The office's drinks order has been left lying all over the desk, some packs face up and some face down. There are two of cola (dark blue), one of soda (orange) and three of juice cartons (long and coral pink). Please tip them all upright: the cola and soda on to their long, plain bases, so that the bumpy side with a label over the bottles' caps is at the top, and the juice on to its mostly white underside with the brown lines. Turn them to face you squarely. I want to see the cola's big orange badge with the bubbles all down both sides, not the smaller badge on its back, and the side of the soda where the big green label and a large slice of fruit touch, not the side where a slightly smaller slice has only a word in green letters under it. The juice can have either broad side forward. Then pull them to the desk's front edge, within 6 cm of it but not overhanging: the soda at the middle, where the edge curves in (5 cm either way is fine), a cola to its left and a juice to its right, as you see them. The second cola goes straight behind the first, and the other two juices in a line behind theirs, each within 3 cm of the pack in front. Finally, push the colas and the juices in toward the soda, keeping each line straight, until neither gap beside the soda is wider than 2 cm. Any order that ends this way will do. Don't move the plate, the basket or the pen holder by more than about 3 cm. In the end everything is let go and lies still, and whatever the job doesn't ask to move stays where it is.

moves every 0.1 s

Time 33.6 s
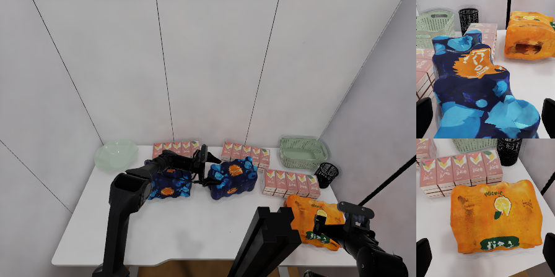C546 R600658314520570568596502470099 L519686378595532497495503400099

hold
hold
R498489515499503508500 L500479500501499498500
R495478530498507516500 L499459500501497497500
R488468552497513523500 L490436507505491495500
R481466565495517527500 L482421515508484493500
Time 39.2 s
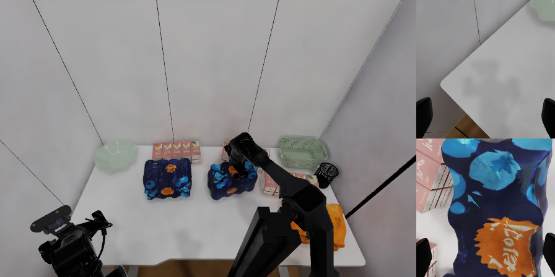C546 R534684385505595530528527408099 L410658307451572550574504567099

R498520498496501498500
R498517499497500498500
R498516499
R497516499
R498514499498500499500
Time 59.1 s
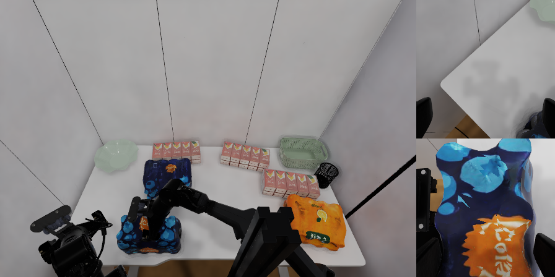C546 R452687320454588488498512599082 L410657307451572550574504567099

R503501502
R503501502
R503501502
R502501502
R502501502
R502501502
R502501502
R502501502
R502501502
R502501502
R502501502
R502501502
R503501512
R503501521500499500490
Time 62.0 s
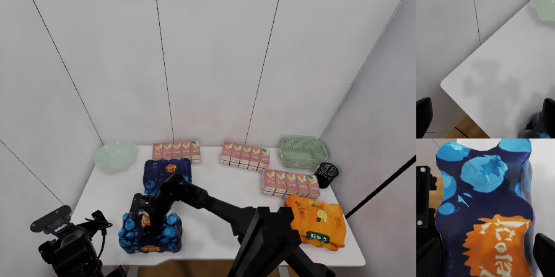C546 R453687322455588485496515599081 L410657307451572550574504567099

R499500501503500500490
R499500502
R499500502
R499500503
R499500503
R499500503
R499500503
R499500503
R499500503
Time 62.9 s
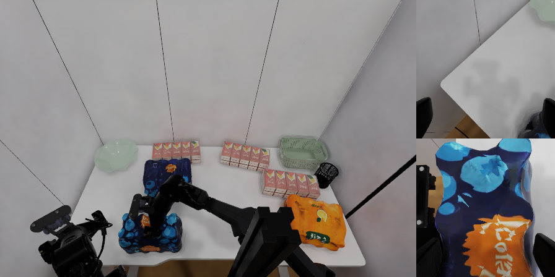C546 R453687322455588486496514599081 L410657307451572550574504567099

R499500502
R499500502
R499500502
R499500502
R499500502
R499500502501500501519 L500495514494511501461
R499500502501500501519 L499490527488522503461
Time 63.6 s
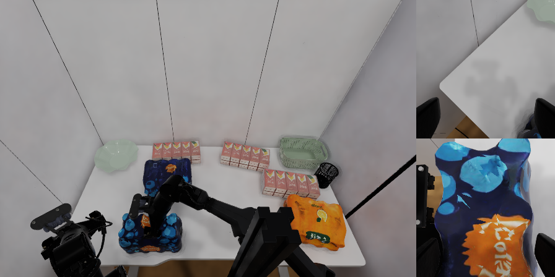C546 R453687323456589488496512599091 L410656309453572550577506563075

R499500502501500501515 L498489546481537505476
R497501498 L499491559477547505495
R493474498500502507500 L502497570478553505500
R492450499501504512500 L505502573479555505500
R506433515502509513500 L510512576482556505500
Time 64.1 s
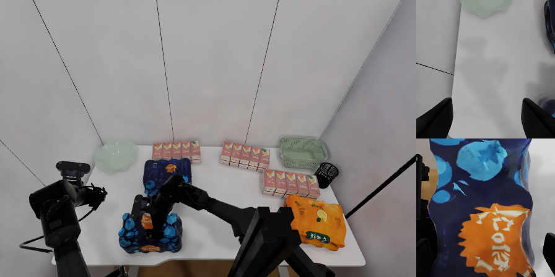C546 R455686323457590489496510599099 L409653336480585550597524497061

R520422531503514514500 L513518577484557505500
R538427545503519511500 L518528577487558504500
R549438552502522508500 L522535576490558503500
R556447550501523507500 L528543572492557502500
R560451547501523507500 L532549569494557500500
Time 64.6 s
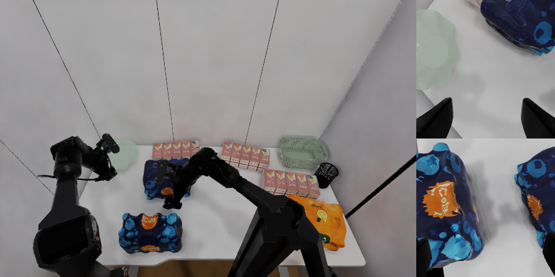C546 R475663342450587505520506598099 L415666369512592538561523424061

R564453540502523507500 L536557561496554499500
R567453536503523507500 L538563554497552497500
R570456530503524507500 L530559534496537496500
R573458526504524508500 L521551517494524495500
R576462519504525508500 L512530504495511496500
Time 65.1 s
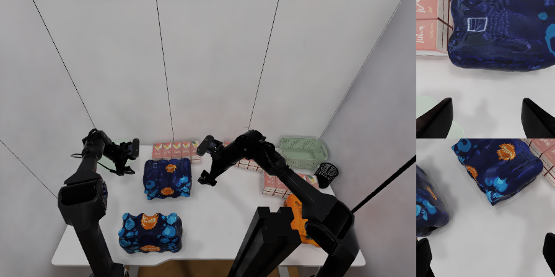C546 R507650356453585523549504587099 L425690387531593521512518402061

R578464514505525507500 L507513499497505497500
R580468505505526507500 L506503498498502497500
R581471500505527507500 L505500498499502498500
R580476491506528507500 L505501497498501498500
R580479486506528506500 L506501496498501497500
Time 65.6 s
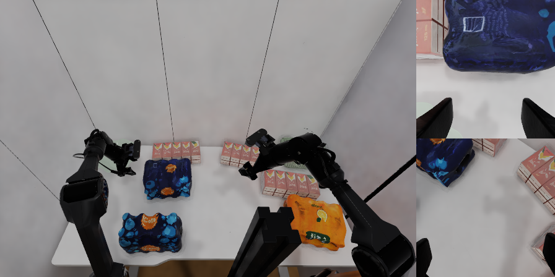C546 R543642356463583542577502564099 L426691387532593519510517402061

R578485477507529506500 L505501497498501498500
R577489471507529506500 L503501498
R572497463508530505500 L501501499
R569502459509531505500
R563510453509533504500
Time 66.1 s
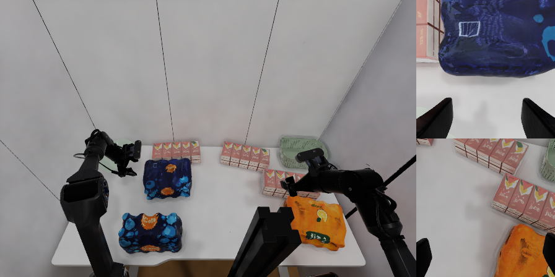C546 R577643340484580558596500527099 L427692386533593517510515402061

R559515450510533504500
R551523447511534503500
R545530446511535503500
R533528456510530502500
R524523467510525502500
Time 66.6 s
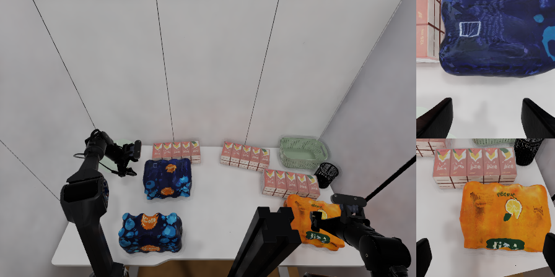C546 R597657316514575565598499481099 L427692386533593518510515402061

R511509484508514502500
R503499496507507502500
R497492504507501502500
R496491505507500502500
R496491506506500502500
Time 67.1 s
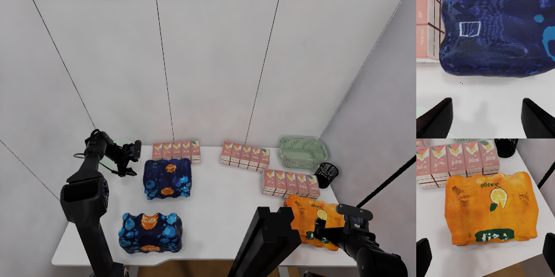C546 R600660312520574565596499471099 L427692386533593518510515402061

R495491506506500502500
R496493505505500502500
R497494503504499501500
R499496501
R501497500
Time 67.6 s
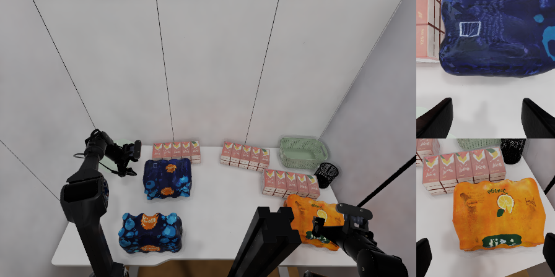C546 R599658313518571569596502473099 L427692386533593518510515402061

R502498500
R502498500
hold
hold
hold
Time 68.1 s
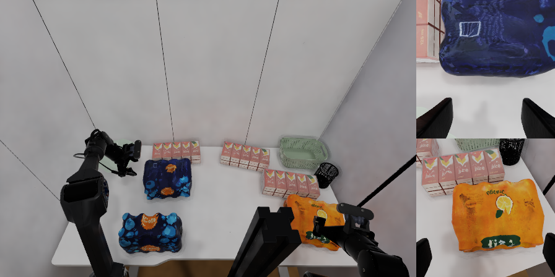C546 R599658313518570569596502472099 L427692386533593518510515402061

hold
hold
hold
hold
L501515499497500498500
L503530498495500497500
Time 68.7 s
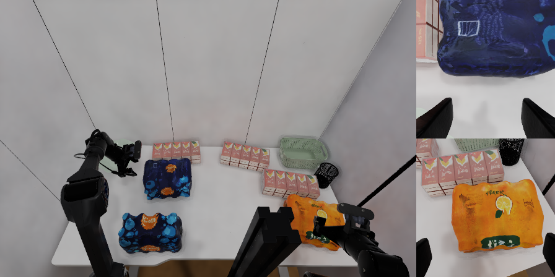C546 R599658313519570569596502472099 L427694386534593516510513401061

L503535498494500497500
L504540498493499497500
L504542499492499497500
L503531499494499497500
L506521500497499498500
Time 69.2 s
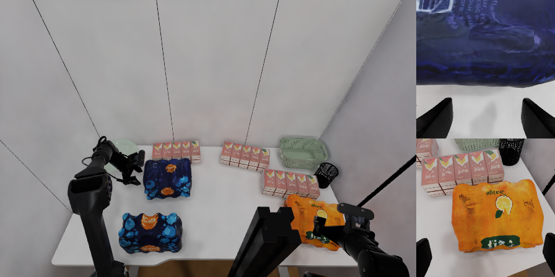C546 R599658313518570569596502472099 L429709385538592505510502401061

L509511503
L523506505502500500500
L535504505501501500500
L531502503
L543500503500503498500
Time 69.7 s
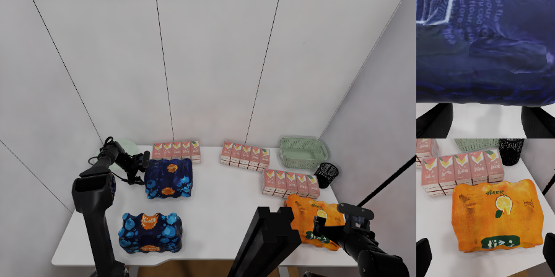C546 R599658313518570569596502472099 L433711387535593507508505400061

L554499504500504497500
L551499502500504496500
L554498502500505496500
L554498502500505496500
L552498502500505496500
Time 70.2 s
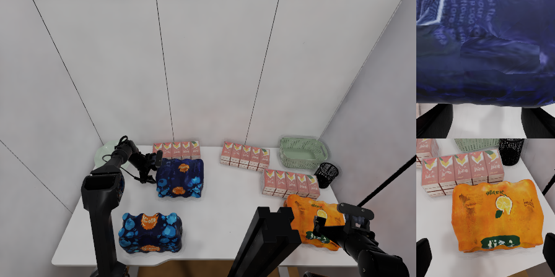C546 R599658313518570569596502472099 L446711389535593507501507400061

L550498502500505495500
L543498501500504495500
L536498500499503496500
L527498499499502496500
L520498498499501496500
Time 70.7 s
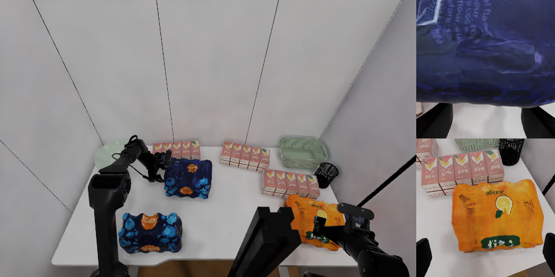C546 R599658313518570569596502472099 L455711390536593506495509400061

L509498498498500496500
L502499499498500496500
L498499500499500497500
L494499500
L494499500
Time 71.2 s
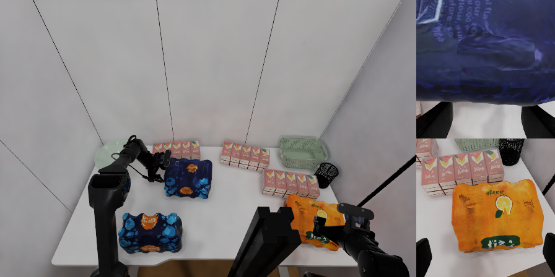C546 R599658313518570569596502472099 L455711390538592505495508400061

L492491500
L489484501
L491486501
L494490501
L496493500
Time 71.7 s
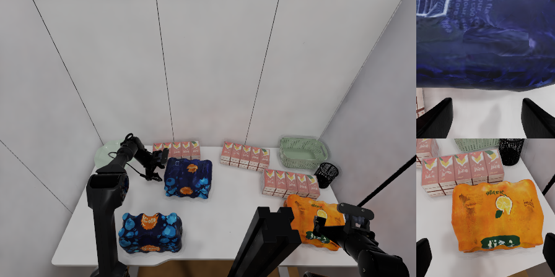C546 R599658313518570569596502472099 L453709390540592504495506400061

L497494501
L497494501
L497496501
L497498500
L498499500
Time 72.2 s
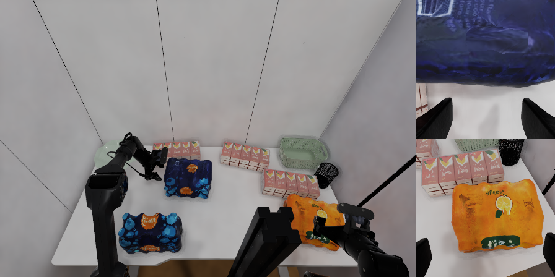C546 R599658313518570569596502472099 L452707391540592505496507400061

hold
hold
hold
L499480500502499500500
L498460501505497500500
L504446498503485503529
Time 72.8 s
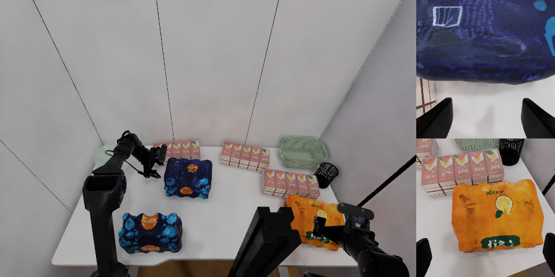C546 R599658313518570569596502472099 L452700391539592509498510401068

L511443494499474505529
L518458491494464506516
L525474488491460505500
L526485492492457503500
L525490496494455503500
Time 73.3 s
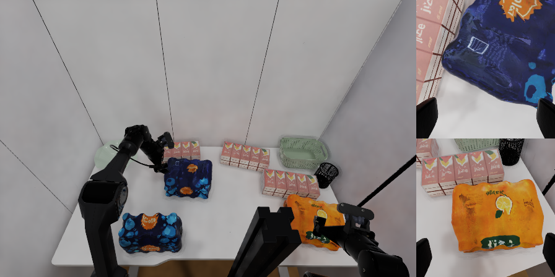C546 R599658313518570569596502472099 L459684387524596518546505411089

L528492513498454501500
L532493529502454499500
L539495547506454496500
L545501555508454494500
L551508553510453491500
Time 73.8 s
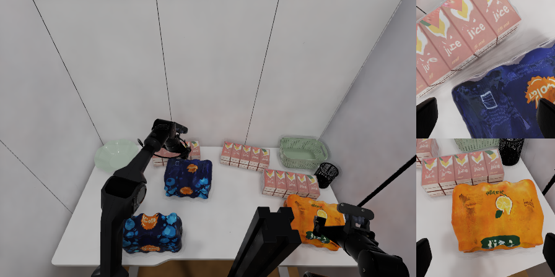C546 R599658313518570569596502472099 L475681402509594533590506457089

L554513547510453489500
L540524532506465491500
L525534518502477495500
L511527508500489499500
L504514506500495500500
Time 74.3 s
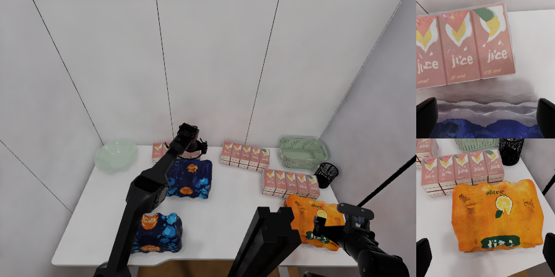C546 R599658313518570569596502472099 L487691411501592539600501495089

L502503506
L503499504
L502501502
L502502502
L502502502
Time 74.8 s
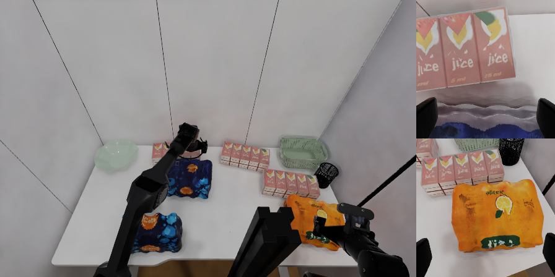C546 R599658313518570569596502472099 L487691412501592540600501496089

L502502502
L502501501
L502499501
L502499501
hold
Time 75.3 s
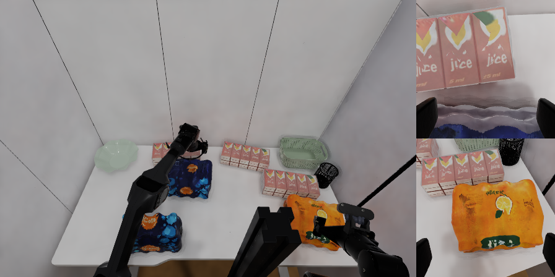C546 R599658313518570569596502472099 L487691412501592540600501496089

hold
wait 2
L502513503
L503527506
L503535506
L503539505499501500500
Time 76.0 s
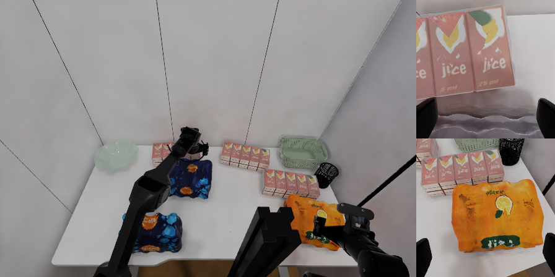C546 R599658313518570569596502472099 L489698414501591541600501496089

L502539501
L501539499
L500529483497502500500
L501520467494503501500
L500521451489503502500
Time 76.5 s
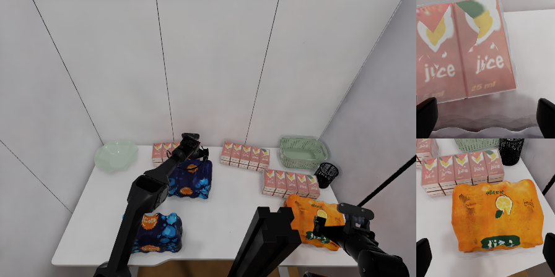C546 R599658313518570569596502472099 L490704414505588547600499491089

L499523455487502503500
L497530448484502504500
L496537441482503505500
L496539432481504505500
L494543441480502506500
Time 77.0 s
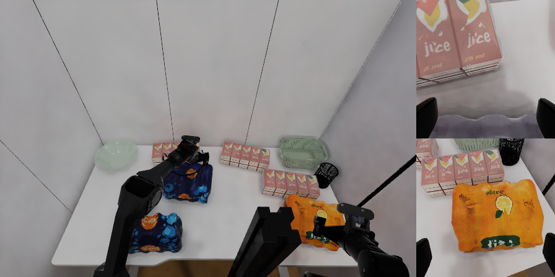C546 R599658313518570569596502472099 L491700405509587548599498485089

L493547436478503507500
L491546445479500506500
L488545436477501507500
L488545442477500507500
L486546433474502508500
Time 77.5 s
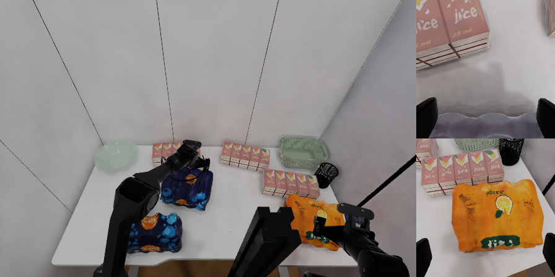C546 R599658313518570569596502472099 L492700398511588546598498480089

L500500500500500500500
L500500500500500500500
L499509498
L498509494497499501500
L497509492496499501510
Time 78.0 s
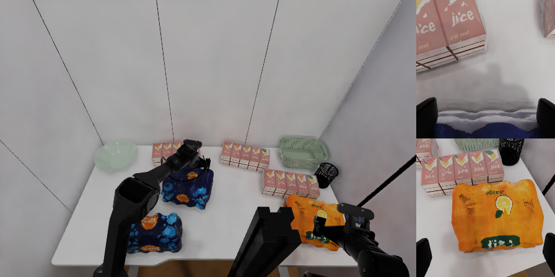C546 R599658313519570569596502472099 L493699398512588547598498478092

L497508492495499501510
L496505493496499501505
L496503493496499501500
L496496493496499501500
L496489493496499501500
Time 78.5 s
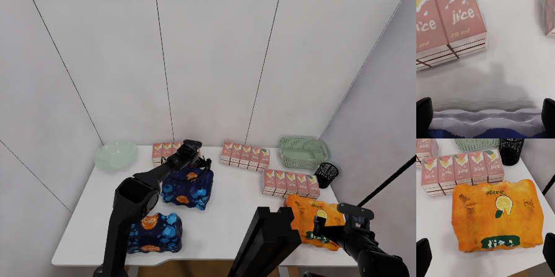C546 R599658313519570569596502472099 L492699398511588545598499479099

L497482494496499501500
L498475495
L499473496
L500475496
L500484496
